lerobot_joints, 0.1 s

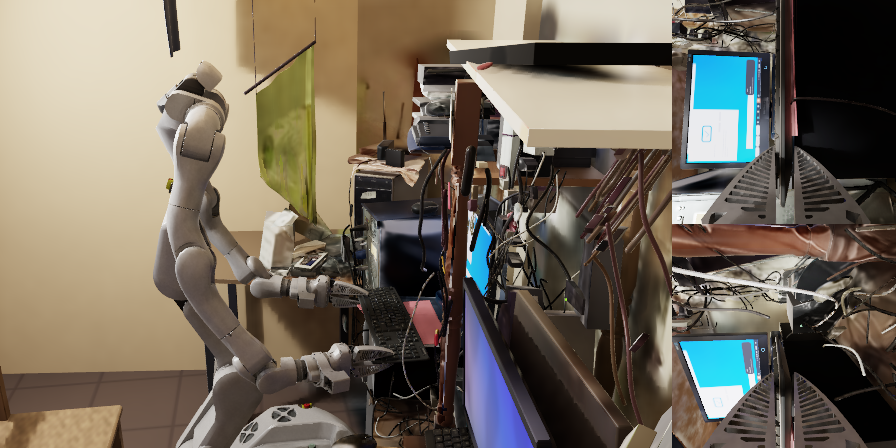R joints -87 -15 10 -51 85 -25 53, 455 -310 14, 97 22 -7, -7 1 -100, 21. L joints 88 3 20 -60 89 5 45, 454 54 13, 96 -27 -7, -7 0 -100, 21. Camera 116 -1756 938, 13 93 -34, 99 -14 0
{"right_j1.pos": -86.8, "right_j2.pos": -14.7, "right_j3.pos": 10.4, "right_j4.pos": -51.4, "right_j5.pos": 85.0, "right_j6.pos": -25.3, "right_j7.pos": 52.7, "right_grip.pos": 18, "left_j1.pos": 88.3, "left_j2.pos": 2.5, "left_j3.pos": 19.8, "left_j4.pos": -59.8, "left_j5.pos": 89.5, "left_j6.pos": 4.6, "left_j7.pos": 44.7, "left_grip.pos": 17}

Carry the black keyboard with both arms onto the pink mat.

{"right_j1.pos": -86.9, "right_j2.pos": -14.7, "right_j3.pos": 10.6, "right_j4.pos": -51.7, "right_j5.pos": 84.9, "right_j6.pos": -25.0, "right_j7.pos": 52.6, "right_grip.pos": 9, "left_j1.pos": 88.2, "left_j2.pos": 2.4, "left_j3.pos": 19.9, "left_j4.pos": -59.7, "left_j5.pos": 89.5, "left_j6.pos": 4.2, "left_j7.pos": 44.8, "left_grip.pos": 9}
